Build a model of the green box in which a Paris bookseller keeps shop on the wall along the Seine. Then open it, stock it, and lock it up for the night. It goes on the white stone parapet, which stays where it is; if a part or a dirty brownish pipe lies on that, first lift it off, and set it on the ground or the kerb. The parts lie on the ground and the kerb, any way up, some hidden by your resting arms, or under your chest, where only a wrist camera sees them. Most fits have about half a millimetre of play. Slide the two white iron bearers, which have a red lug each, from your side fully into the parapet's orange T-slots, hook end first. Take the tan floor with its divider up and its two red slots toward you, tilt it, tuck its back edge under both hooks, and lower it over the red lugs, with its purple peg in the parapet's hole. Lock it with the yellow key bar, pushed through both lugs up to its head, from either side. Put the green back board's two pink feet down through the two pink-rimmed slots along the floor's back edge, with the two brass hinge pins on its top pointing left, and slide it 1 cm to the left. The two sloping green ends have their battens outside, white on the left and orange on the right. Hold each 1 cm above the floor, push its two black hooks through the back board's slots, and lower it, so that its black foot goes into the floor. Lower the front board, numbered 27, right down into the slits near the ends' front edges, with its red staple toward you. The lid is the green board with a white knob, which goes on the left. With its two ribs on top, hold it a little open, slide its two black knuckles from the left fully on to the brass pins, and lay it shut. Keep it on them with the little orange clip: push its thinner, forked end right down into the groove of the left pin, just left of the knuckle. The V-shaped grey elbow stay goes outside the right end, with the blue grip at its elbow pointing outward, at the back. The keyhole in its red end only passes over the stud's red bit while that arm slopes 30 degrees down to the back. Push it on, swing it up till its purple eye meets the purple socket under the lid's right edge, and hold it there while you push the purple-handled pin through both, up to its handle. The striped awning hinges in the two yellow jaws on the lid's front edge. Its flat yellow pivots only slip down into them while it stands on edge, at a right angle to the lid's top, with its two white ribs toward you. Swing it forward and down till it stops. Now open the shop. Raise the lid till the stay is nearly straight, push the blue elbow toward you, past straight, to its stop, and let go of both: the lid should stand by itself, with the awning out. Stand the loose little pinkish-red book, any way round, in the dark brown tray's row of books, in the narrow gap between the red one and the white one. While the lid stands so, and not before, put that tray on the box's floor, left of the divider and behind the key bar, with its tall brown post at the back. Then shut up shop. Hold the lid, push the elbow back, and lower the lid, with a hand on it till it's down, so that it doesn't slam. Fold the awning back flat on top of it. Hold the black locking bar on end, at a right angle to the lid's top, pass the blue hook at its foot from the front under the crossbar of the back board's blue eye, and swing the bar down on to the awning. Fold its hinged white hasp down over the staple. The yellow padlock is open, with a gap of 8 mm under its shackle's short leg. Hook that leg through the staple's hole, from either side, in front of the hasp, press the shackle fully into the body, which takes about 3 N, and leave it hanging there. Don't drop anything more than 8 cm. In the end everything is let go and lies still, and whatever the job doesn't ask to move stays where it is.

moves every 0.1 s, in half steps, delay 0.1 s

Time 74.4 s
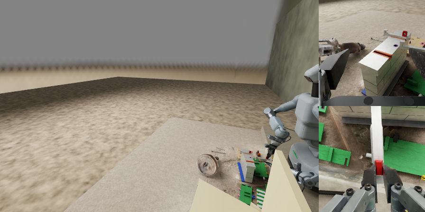C517 R773752609475597506521500598010e816657689 L743726564469515594595507530081e824651473

R456506479501510502490
R455506475500510500490
R464506482500508500490
R469504486500508500490
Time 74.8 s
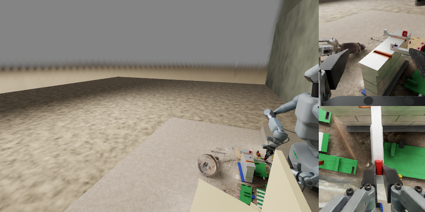C517 R765753605475597507527500596010e812658683 L743726564469515594595507530081e824651473

R482502491
R485506496
R488510499e487494491
R488510497e487494491
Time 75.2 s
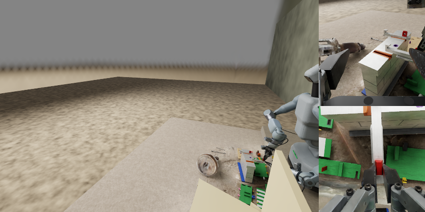C517 R761754603476597508530500595010e810659680 L743726564469515594595507530081e824651473

R484508499501502502490
R485508501
R486510498
R490508498
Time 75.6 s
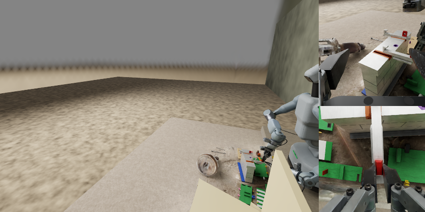C517 R759756603476597508531499595010e808659678 L743726564469515594595507530081e824651473

R495504498
hold
hold
hold
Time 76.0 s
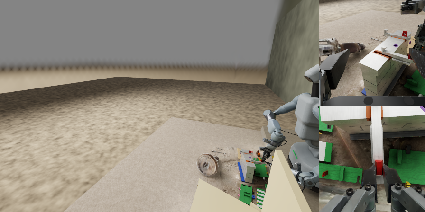C517 R758757603476597509531499595010e808659677 L743726564469515594595507530081e824651473

R495502498
R491506500
R494504501
hold
hold
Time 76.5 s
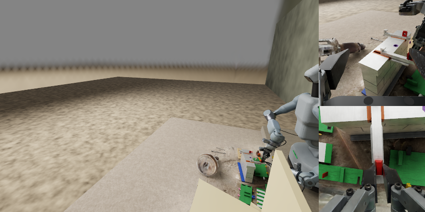C517 R757758603476597508531499595010e808659677 L743726564469515594595507530081e824651473

hold
R494500501
R487500502
R487500504
R487500504
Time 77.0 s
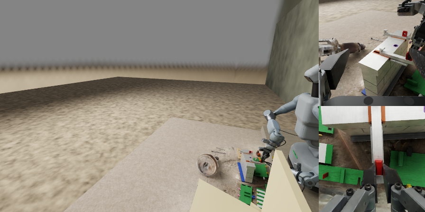C517 R756758603475597508531500595010e807659677 L743726564469515594595507530081e824651473

R486500507
R481500507
R477498507
R475498508
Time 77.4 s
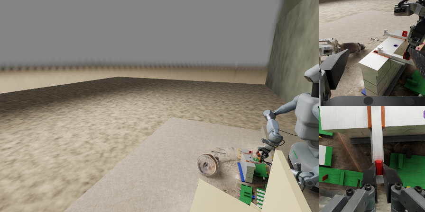C517 R754758604476597508531499595010e807658677 L743726564469515594595507530081e824651473

R478498506
R478498506
R478498506e503504496
R477498507e504506498
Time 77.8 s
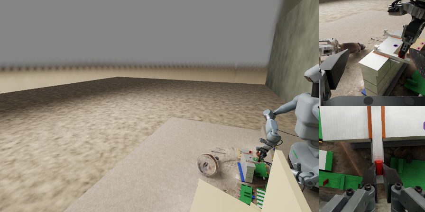C517 R750758605476597509531499595010e806658676 L743726564469515594595507530081e824651473

R478498506
R478498506
R478498506
R477498507
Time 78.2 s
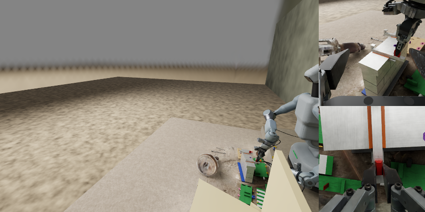C517 R746758606476597508531499595010e806658676 L743726564469515594595507530081e824651473

R477498507
R477498507
R477498507
R478498506
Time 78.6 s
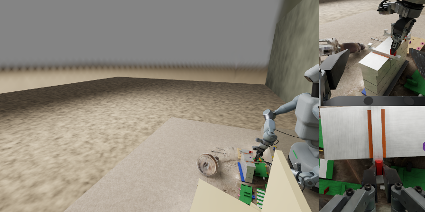C517 R743758607476597508531499595010e805658675 L743726564469515594595507530081e824651473

R482498504e505506496
R484498503e505508497
R486500503
R487500504
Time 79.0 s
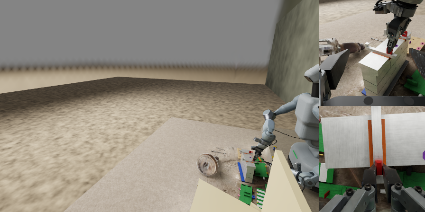C517 R739758608476597509531499595010e805658674 L743726564469515594595507530081e824651473

R492498502
R494498501
R494498501
R494498501
R494498501
R494500501
R494500501
R494498501
R496500500501500502514
R497500499500500500510
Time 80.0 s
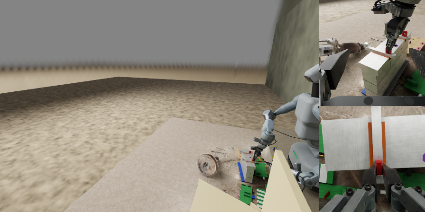C517 R739758608476597509531499595011e805658674 L743726564469515594595507530081e824651473

R500500500500500500508
hold
hold
hold
R507470501500500500526
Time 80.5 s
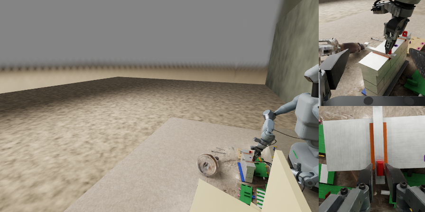C517 R738758608476597508531499595019e805658674 L743726564469515594595507530081e824651473

R514442497500500500526
R517432516498510501518
R522438540496520500500
R522456563495524498500
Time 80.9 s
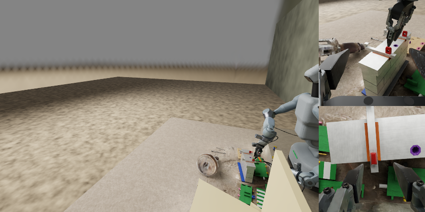C517 R743747613477597510538500592044e807656680 L743726564469515594595507530081e824651473

R519468562495524498500
R519476562495526498500
R518482565496526500500e525474550
R519488566496524500500e523470551
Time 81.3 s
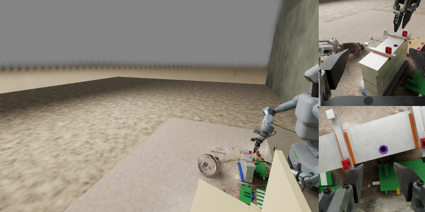C517 R747742626480598510555503583044e813653691 L743726564469515594595507530081e824651473

R517488572497522499500
R511492541499514498500
R509496540497514499500
R515500553495520498500e522476536
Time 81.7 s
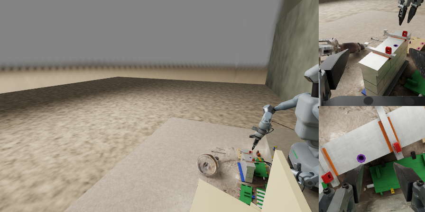C517 R749741636482598511564503577044e818649698 L743726564469515594595507530081e824651473

R519502575496526497500e530470543
R508498547500514500500
R509504542497514499500
R513510554496520500500
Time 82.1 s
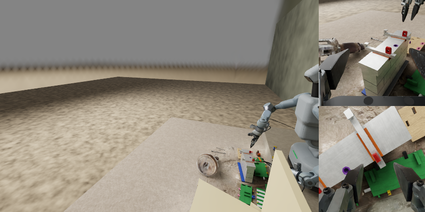C517 R752741647485598511574504567044e823646704 L743726564469515594595507530081e824651473

R516514574497526499500e535484532
R511510546496518497500e516482519
R508510549499516498500
R509516560497520499500
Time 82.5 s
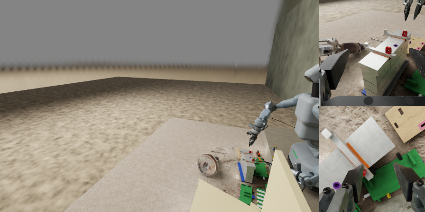C517 R755743658487599510584505555044e830643709 L743726564469515594595507530081e824651473

R516522574496526497500
R510516548499518498500
R509520547499516498500
R510526553495520498500
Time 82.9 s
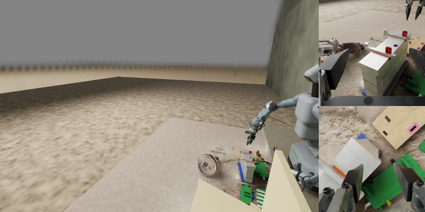C517 R757747669489599510590505543044e835643712 L743726564469515594595507530081e824651473

R515530573496526497500
R509520547499518498500
R509524542497518499500
R509532551495522498500
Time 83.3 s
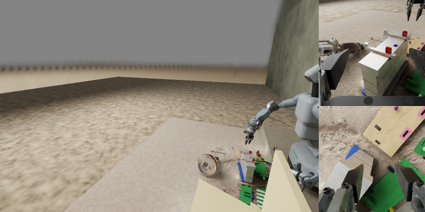C517 R759751679492599509595505530044e839644713 L743726564469515594595507530081e824651473

R515540571496528497500e532528493
R508524543499516498500e524528490
R511528537496518497500
R508536545495524498500
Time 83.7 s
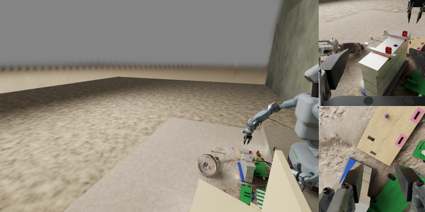C517 R760757689494600508599505516044e844648712 L743726564469515594595507530081e824651473

R512544561496526497500
R513548558496528497500e514538478
R509552556496530497500e510546471
R512552543496526495500
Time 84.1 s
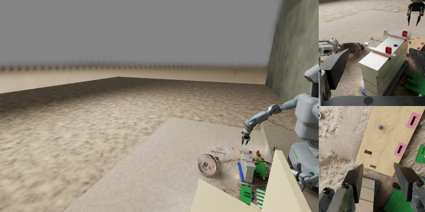C517 R762765699496600506600504498044e846652710 L743726564469515594595507530081e824651473

R509552540496526495500
R505552538495528498500
R506548535496524497500e496540464
R510532524498516496500e500536469
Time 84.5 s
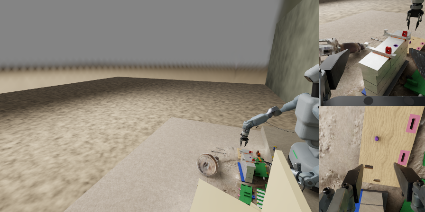C517 R762775707499600503598502480044e844658705 L743726564469515594595507530081e824651473

R505528506496516500500
R503526510497514499500
R503526512497512499500
R503522510499510498500
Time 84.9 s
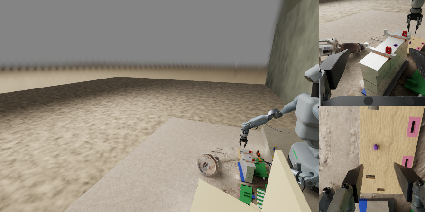C517 R763781710500600502596501471044e843663700 L743726564469515594595507530081e824651473

R503518510499508498500e494520478
R500514504497508499500e496520478
R503514501497510499500
R505516506499508498500
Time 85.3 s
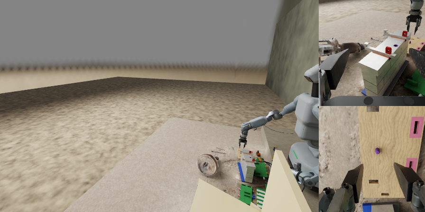C517 R763784711500600501594500465044e841665697 L743726564469515594595507530081e824651473

R503516505497506499500
R502508504
hold
hold
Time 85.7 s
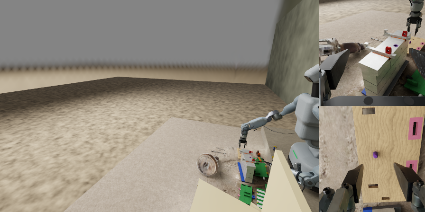C517 R764786712501600500593499462044e840666695 L743726564469515594595507530081e824651473

hold
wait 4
R499526498500500500479
R496546497500500500479
R504548498501500497485
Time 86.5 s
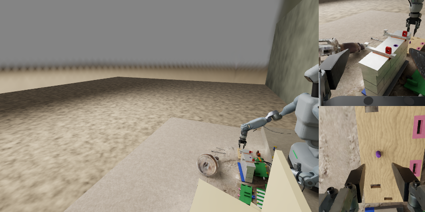C517 R762789711500600499593500462033e838667694 L743726564469515594595507530081e824651473

R506538504
R506524504
R506520504
R504520505
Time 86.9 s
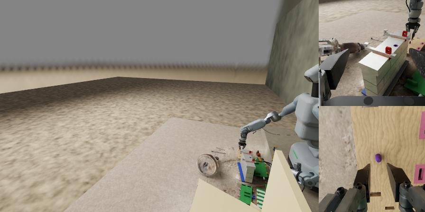C517 R762796711501600499592499462024e832668689 L743726564469515594595507530081e824651473

R504520503
R504512503
R504512503
R502514504
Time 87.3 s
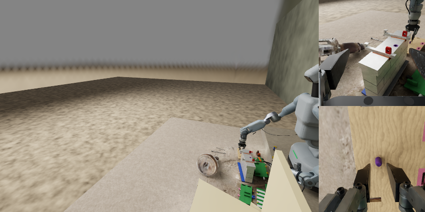C517 R762799711501600500592499462024e829668687 L743726564469515594595507530081e824651473

R504516503
R504514505
R504508505
R504502503
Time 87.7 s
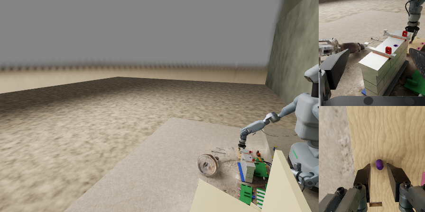C517 R762802711501600499592499462024e826668684 L743726564469515594595507530081e824651473

hold
hold
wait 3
R503500501500498500476
R503500501500500500476
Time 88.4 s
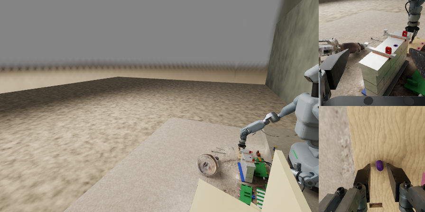C517 R762802711501600500593499462019e826668684 L743726564469515594595507530081e824651473

R502502499500500500486
R501502497500500500491
R502502499500500500490
R502502499500500500490
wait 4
R501482497
R501462497
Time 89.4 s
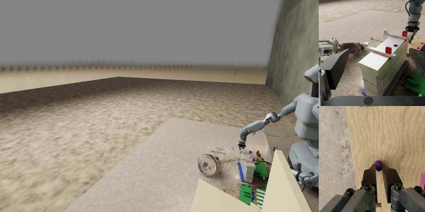C517 R763801712501600500593499462010e827668685 L743726564469515594595507530081e824651473

R495448498
R486446494
R488466493
R490488494
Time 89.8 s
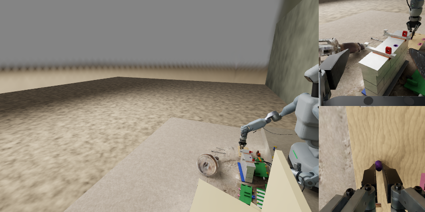C517 R763793712501600501593499462010e835667691 L743726564469515594595507530081e824651473

R497498495
hold
R497498499
R496496500
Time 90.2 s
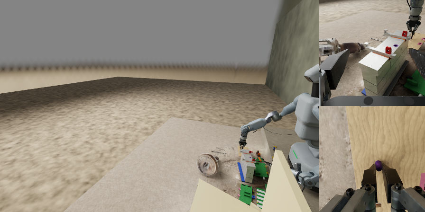C517 R763792711501600500593499463010e836667692 L743726564469515594595507530081e824651473

R497496499
R497496499
R496498500
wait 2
R496496500
R496496500
R496496500
R496496500
R496496500
R496496502
hold
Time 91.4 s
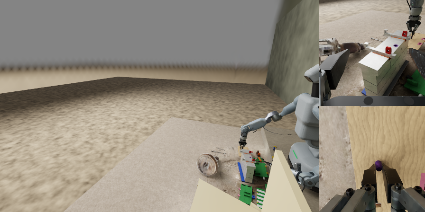C517 R763792711501600500593499462010e836667692 L743726564469515594595507530081e824651473

hold
hold
hold
R517490485502490513490 L501500502499494485460
R536480469503480525490 L501500506500488469460
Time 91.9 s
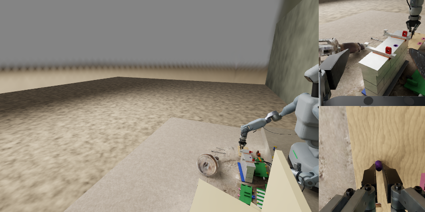C517 R762791711499600501593501463010e839667693 L743727564468516593595505531075e825651473

R548478457502476528490 L508494516501488466471e534488497
R538474446501474530490 L511490523499486467490e538490499
R526466447502474532490 L511486532502484468500
R533464448501476530490e605480511 L514486538502486468500
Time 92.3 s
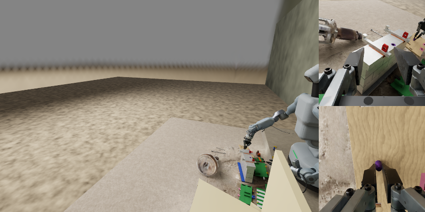C517 R770786706478597502595522479010e864665700 L744727567463525590589481542041e830648472

R532462447501476529490e597476508 L519486544501488466500
R530458448502476528490 L522486549501488466500
R527454447503476530490 L523482556501486466500
R526452445501476530490 L524484559501486466500
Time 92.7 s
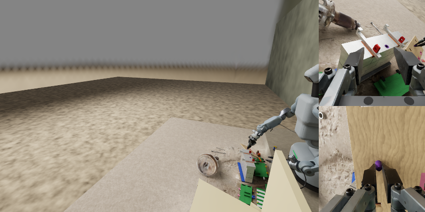C517 R775777697457590499590543496010e883659703 L746726575461535585576460551041e833645471

R527452442501476529490 L529482564502488468500
R526452443502476528490 L527482565502488468500
R518472460501486515490 L518484542502492481500
R518474460501486515490 L517482545502492481500
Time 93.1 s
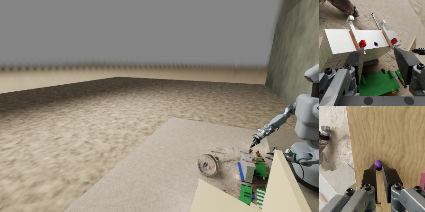C517 R778767688440580493579560511010e894651706 L751724585462544581560444558041e836646472

R514456455503480525490 L521490552501488470500
R518472464501486515490 L517482548505494482500
R518472460501486515490e525486497 L516484546502494481500
R510454453502482526490e528482498 L521492552499488471500
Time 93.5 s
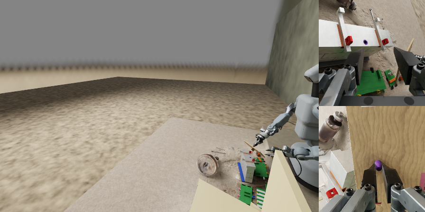C517 R780760682431571487569570520010e898646707 L754723593464550579545436562041e838649475

R512470465499488516490 L517482548503492483500e514528524
R512470465501486515490 L517482548502492481500
R509454454503480525490 L521490552501488470500
R511470463502486517490 L514480547505494482500
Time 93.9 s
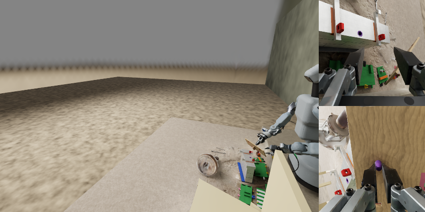C517 R781751675423560480554579529010e902643707 L758723602468557575527430565041e841656480

R513474463502486517490 L513482545502492481500e473522509
R508456456502480526490 L518490551499486470500e466532517
R510454448502478528490 L525482566502488468500
R509456451504478527490 L522480563502488468500
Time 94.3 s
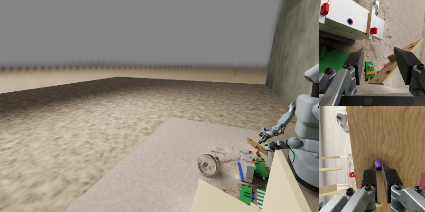C517 R782742666417546470535586536010e903641707 L761721611473563573507426567041e838663486

R505458451502478528490 L519482557502488468500e475546545
R502458454503478530490 L516482555503486470500e467540538
R500462455503478530490 L516488546500486469500
R497464457503478530490 L517486543501486466500
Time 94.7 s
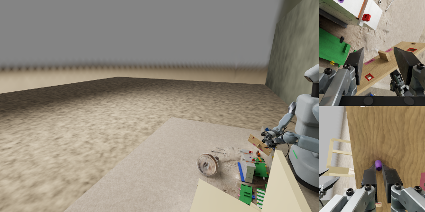C517 R783732656415529456509590542010e903642707 L765720621482569570481428566041e835672496

R493468459503478530490e491536482 L509488536502486468500
R490470461503478530490e489540481 L505492529502486468500e475528541
R486474467503480530490 L502498517499484467500e469522528
R487482473504482527490 L500498509499488471500
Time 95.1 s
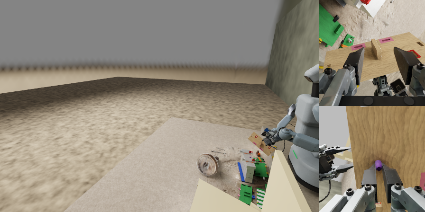C517 R781725646419512443482588544010e901649704 L768718627493572569456435562041e833679507

R490490485502488517490 L499498507499492480500
R491496486501490511490 L494502501498496492500
R491498482501492511490 Le479496484
R491496482501494511490 Le477492476
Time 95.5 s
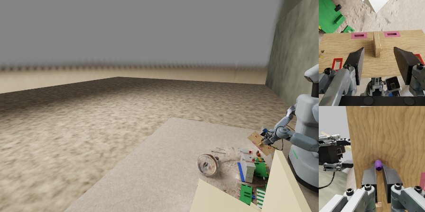C517 R779723643424503436467584543010e897654702 L768718629498572569446441560041e830681510

R495498485500494509490
R494498487499494507490
R493498486501494506490
R493498486502494508490
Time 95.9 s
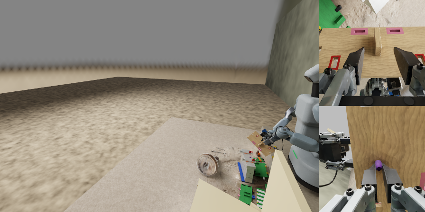C517 R777722640426499433461582542010e894657701 L768718628498573569446441560041e827681507

R497496488499496507490
R499500494 Le492496488
R503502496 Le492496488
hold
